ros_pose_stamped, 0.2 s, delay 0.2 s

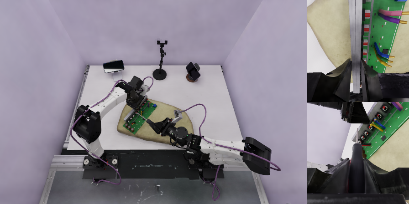R 170 -2 171, 70 69 -16, 29 -49 -83, 26. L 309 113 112, 25 -17 -95, -57 -82 0, 16. Camera -157 3 970, 51 0 -86, 0 -100 0
right_pose: {position: {x: 0.1695, y: -0.0025, z: 0.1706}, orientation: {x: -0.758, y: 0.082, z: -0.410, w: 0.500}}
right_gripper: {position: 0.0257}
left_pose: {position: {x: 0.3095, y: 0.1131, z: 0.1120}, orientation: {x: 0.943, y: -0.297, z: 0.146, w: 0.044}}
left_gripper: {position: 0.0163}

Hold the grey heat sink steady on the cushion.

right_pose: {position: {x: 0.1653, y: -0.0116, z: 0.1528}, orientation: {x: -0.773, y: 0.014, z: -0.409, w: 0.484}}
right_gripper: {position: 0.0000}
left_pose: {position: {x: 0.2886, y: 0.1186, z: 0.0914}, orientation: {x: 0.950, y: -0.295, z: 0.094, w: 0.039}}
left_gripper: {position: 0.0000}
